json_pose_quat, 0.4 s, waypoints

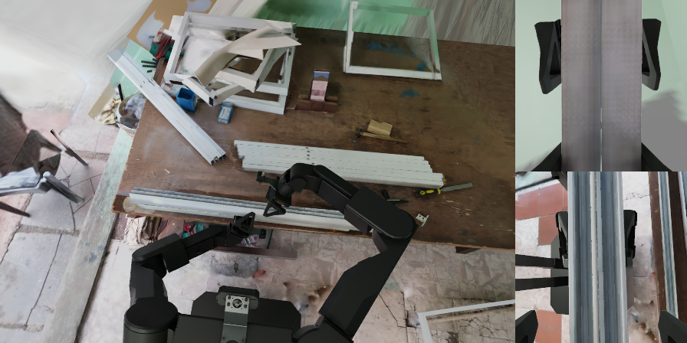R 415 -53 289, -34 52 -78, 91 -4 -42, 81. L 402 -3 259, 38 -43 82, 91 0 -42, 38. Camera 43 -39 1297, 44 3 -90, 10 -99 2
{"right": {"position": [0.415, -0.053, 0.289], "rotation": [0.326, -0.718, -0.613, -0.041], "gripper": 0.081}, "left": {"position": [0.402, -0.003, 0.259], "rotation": [0.638, 0.003, 0.302, -0.708], "gripper": 0.038}}

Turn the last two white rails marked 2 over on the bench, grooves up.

{"right": {"position": [0.406, -0.049, 0.280], "rotation": [0.329, -0.714, -0.617, -0.035], "gripper": 0.083}, "left": {"position": [0.399, -0.004, 0.258], "rotation": [0.635, -0.003, 0.301, -0.712], "gripper": 0.000}}
